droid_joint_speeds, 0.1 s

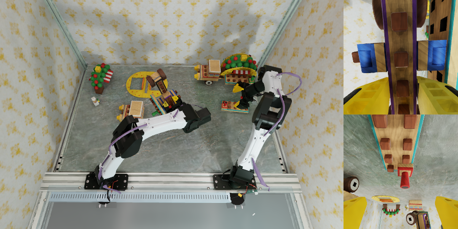R joints -20 128 112 -80 -33 74, 419 -353 102, 9 54 -84, -99 10 -4, 90. L joints -60 123 106 -74 -75 74, 327 4 210, 86 43 -26, -49 83 -25, 31. Camera -165 3 954, 49 -1 -87, 0 -100 1

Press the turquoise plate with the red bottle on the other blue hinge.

[-0.12, 0.20, 0.26, -0.16, 0.01, -0.16, 0.04, 0.00, 0.00, 0.00, 0.00, 0.00, 0.00, 1.00]
